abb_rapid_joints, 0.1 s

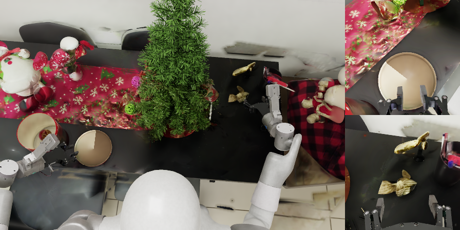R joints 14 18 14 -95 -10 53 44, 572 -318 160, 79 23 -57, 28 -96 0, 71. L joints 67 57 -51 -107 -40 9 -55, 287 397 148, 54 -54 -64, -70 -71 1, 27. Camera 20 -4 1299, 37 2 -93, 10 -100 2
T_ROB_R: MoveAbsJ [14.1,18.2,14.2,-95.3,-9.8,52.8,43.8], vmax, fine, tool0;
T_ROB_R: g_MoveTo 70.6;
T_ROB_L: MoveAbsJ [67.0,56.8,-51.2,-106.8,-39.9,8.9,-55.0], vmax, fine, tool0;
T_ROB_L: g_MoveTo 27.4;

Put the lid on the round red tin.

T_ROB_L: MoveAbsJ [66.5,57.6,-48.3,-106.1,-39.2,6.5,-54.2], vmax, fine, tool0;
T_ROB_L: g_MoveTo 27.7;
